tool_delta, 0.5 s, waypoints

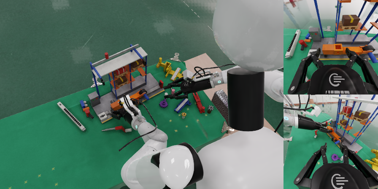R 121 1044 744, -90 44 2, 1 -4 100, 52. L -127 1129 727, -46 48 75, 85 -1 52, 98. Camera 1196, 0 82 57, 100 0 0

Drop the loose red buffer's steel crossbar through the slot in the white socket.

R501501501500500500501 L511473474500501499459
